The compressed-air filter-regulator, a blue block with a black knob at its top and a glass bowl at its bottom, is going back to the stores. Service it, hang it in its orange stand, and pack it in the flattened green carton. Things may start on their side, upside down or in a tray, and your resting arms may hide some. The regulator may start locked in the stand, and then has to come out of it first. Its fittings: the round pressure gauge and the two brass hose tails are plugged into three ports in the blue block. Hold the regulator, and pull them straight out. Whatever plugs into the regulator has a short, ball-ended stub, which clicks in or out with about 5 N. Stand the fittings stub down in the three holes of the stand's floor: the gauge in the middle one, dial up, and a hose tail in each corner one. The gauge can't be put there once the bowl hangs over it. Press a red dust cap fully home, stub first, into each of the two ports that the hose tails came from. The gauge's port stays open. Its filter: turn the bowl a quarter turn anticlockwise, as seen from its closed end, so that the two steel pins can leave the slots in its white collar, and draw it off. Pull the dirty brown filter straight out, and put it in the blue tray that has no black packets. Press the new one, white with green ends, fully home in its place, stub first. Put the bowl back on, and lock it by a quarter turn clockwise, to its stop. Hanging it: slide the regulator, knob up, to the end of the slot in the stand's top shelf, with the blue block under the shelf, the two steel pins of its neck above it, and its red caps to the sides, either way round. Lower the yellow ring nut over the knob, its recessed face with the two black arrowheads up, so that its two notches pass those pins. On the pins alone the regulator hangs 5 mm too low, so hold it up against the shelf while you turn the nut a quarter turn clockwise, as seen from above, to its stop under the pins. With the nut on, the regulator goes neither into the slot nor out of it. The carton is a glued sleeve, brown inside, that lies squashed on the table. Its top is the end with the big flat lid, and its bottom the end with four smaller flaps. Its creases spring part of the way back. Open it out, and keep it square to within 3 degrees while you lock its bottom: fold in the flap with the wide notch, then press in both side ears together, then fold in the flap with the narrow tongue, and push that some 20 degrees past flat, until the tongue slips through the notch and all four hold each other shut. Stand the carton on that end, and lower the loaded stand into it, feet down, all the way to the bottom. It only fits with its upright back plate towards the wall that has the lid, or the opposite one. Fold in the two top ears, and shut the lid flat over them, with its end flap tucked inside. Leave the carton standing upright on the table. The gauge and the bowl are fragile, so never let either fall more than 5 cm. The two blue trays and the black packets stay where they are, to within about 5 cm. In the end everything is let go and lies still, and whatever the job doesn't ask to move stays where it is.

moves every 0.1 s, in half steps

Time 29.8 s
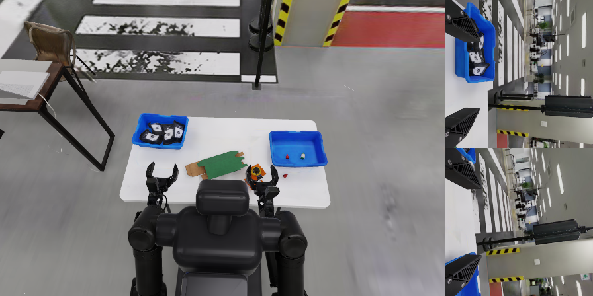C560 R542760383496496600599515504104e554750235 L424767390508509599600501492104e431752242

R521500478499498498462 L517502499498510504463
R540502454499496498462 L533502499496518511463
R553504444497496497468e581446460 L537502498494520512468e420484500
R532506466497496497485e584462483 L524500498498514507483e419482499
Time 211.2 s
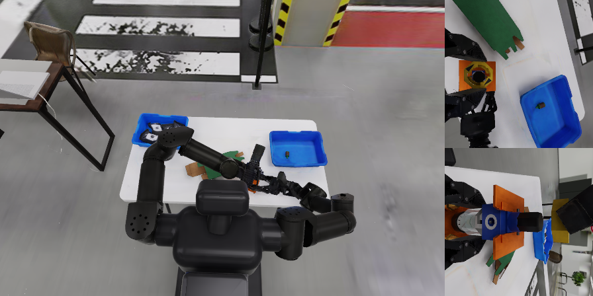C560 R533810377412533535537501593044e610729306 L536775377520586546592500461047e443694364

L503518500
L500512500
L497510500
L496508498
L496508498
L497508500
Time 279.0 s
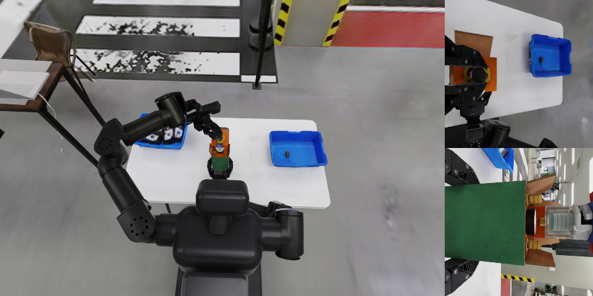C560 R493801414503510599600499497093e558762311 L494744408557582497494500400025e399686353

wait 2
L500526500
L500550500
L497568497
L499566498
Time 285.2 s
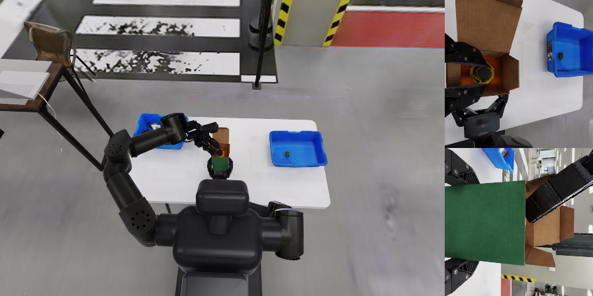C560 R493801414503510599600499497093e558762311 L490777408556583496494499400032e398700353

L495398507
L488418507513498507474
L468452508525494518474
L456478500527496524481
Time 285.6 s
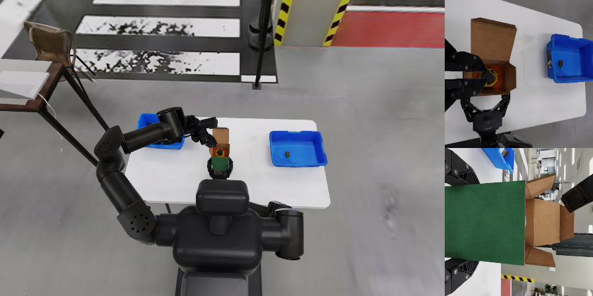C560 R493801414503510599600499497093e558762311 L486765409549587507497510401007e394692351

L453490497529496526495
L449500498529494526500
L451500494527496524500
L459520494522496521500
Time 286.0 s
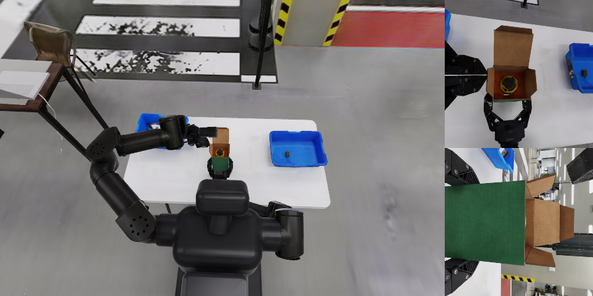C560 R493801414503510599600499497093e558762311 L476765409532591528497530405001e391689348

L469542497515498516500
L498554494506500508500
L524556491
L551534492
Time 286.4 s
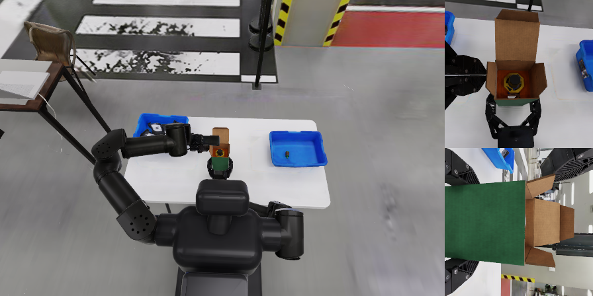C560 R493801414503510599600499497093e558762311 L477775409527591533496535406001e393692350

L565512494
L554494500
L550492501e538498521
L547498500e543498521
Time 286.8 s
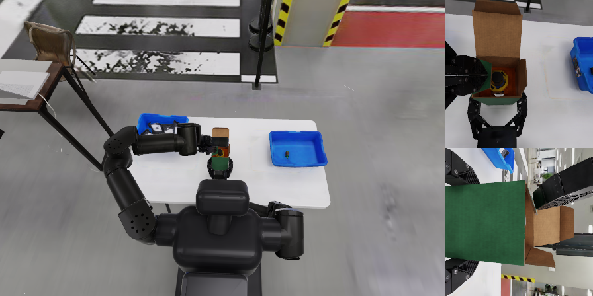C560 R493801414503510599600499497093e558762311 L487776408527591532496535406001e402693355

L548464499
L540434498
L556432506
L571456504
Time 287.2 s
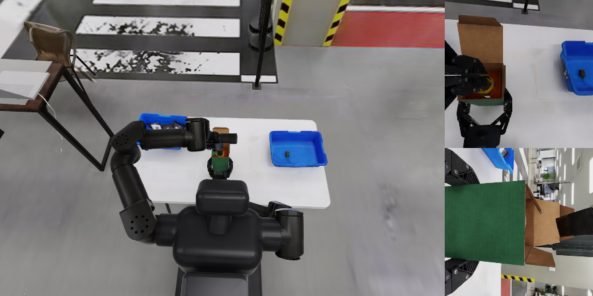C560 R493801414503510599600499497093e558762311 L497767408527591532496534406001e410690359

L551478500
L551486500
L562492501e564488515
L559490496e554484513
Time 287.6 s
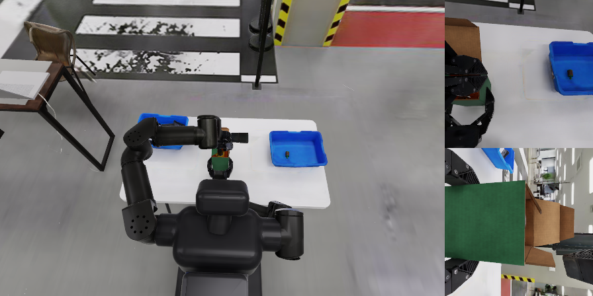C560 R493801414503510599600499497093e558762311 L509765407528591532496534406001e420690362

L531518503
L523552502
L492556496
L458540499
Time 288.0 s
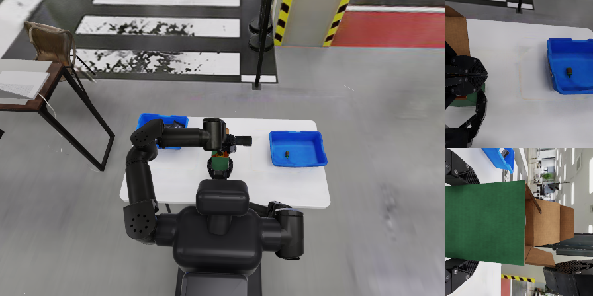C560 R493801414503510599600499497093e558762311 L510772408528590533496535406001e423692363

L440522505
L443516500e456490490
L449484495e459474487
L451456494
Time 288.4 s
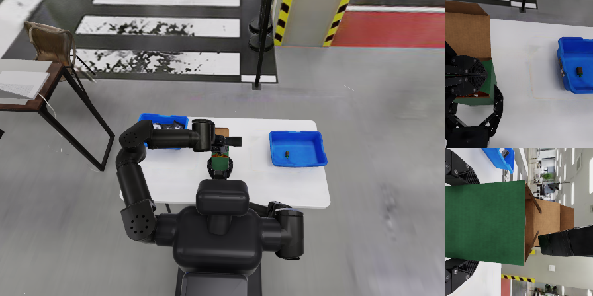C560 R493801414503510599600499497093e558762311 L500773407527591532496534406001e413690360

L459438494
L465434495
L482454500
L497480503
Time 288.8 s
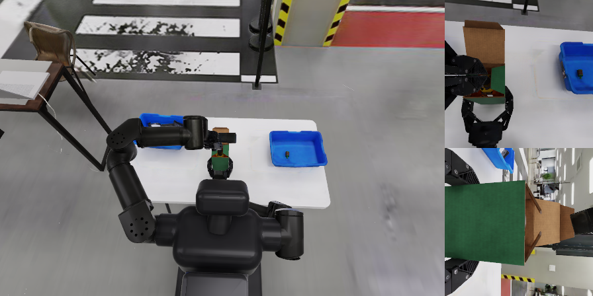C560 R493801414503510599600499497093e558762311 L494764406527591532496535406001e407684358

L503494500
L503494500
L503494500
L503494500
L500494500
L500496500
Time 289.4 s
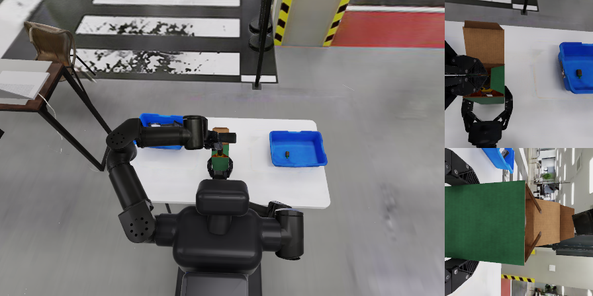C560 R493801414503510599600499497093e558762311 L494763406527591532496535406001e408684358

hold
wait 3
L508480532498500501540
L515462563498498501540
L514462577504498502540
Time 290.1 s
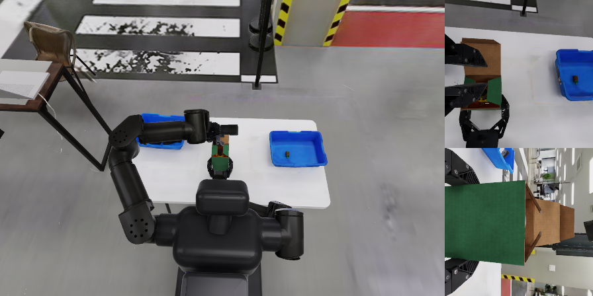C560 R493801414503510599600499497093e558762311 L496757414528591532497534406034e411681358

L509476568501498502527
L503488552500498503516
L499506555500500503508
L498524564
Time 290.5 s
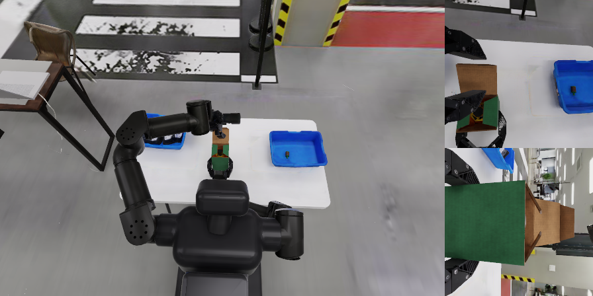C560 R493801414503510599600499497093e558762311 L499754426528590532496534406055e417679360

L491526549
L492548522
L497570513
L494562502
